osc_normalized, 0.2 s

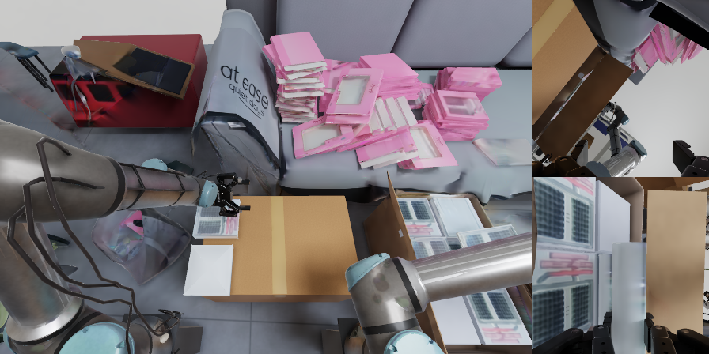R 279 -846 5, -2 85 -53, -1 53 85, 33. L 420 37 98, 0 -100 0, 63 0 78, 87. Camera 67 -28 778, 53 2 -85, 2 -100 -1

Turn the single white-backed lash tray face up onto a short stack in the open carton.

[0.002, 0.002, 0.001, 0.000, 0.000, 0.000, 1.00, -0.160, 0.338, -0.146, 0.006, 0.230, 0.000, -1.00]
